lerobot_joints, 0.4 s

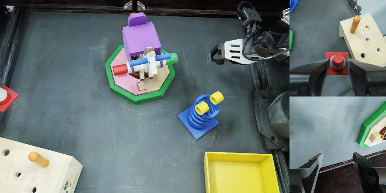R joints -39 -29 67 -6 15 49, 170 -257 88, 40 45 -80, -24 89 38, 59. L joints 18 -52 42 -31 74 52, -42 269 261, -35 -53 -77, -84 54 0, 23. Camera -261 -11 699, 44 -4 -90, 1 -100 5
{"right_j1.pos": -39.2, "right_j2.pos": -28.8, "right_j3.pos": 66.7, "right_j4.pos": -6.4, "right_j5.pos": 14.6, "right_j6.pos": 48.6, "right_grip.pos": 100, "left_j1.pos": 18.0, "left_j2.pos": -52.2, "left_j3.pos": 42.4, "left_j4.pos": -30.5, "left_j5.pos": 74.3, "left_j6.pos": 51.7, "left_grip.pos": 39}

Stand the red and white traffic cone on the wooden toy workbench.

{"right_j1.pos": -39.2, "right_j2.pos": -28.8, "right_j3.pos": 66.7, "right_j4.pos": -6.4, "right_j5.pos": 14.6, "right_j6.pos": 48.6, "right_grip.pos": 100, "left_j1.pos": 1.6, "left_j2.pos": -55.9, "left_j3.pos": 47.3, "left_j4.pos": -26.9, "left_j5.pos": 70.3, "left_j6.pos": 41.2, "left_grip.pos": 0}
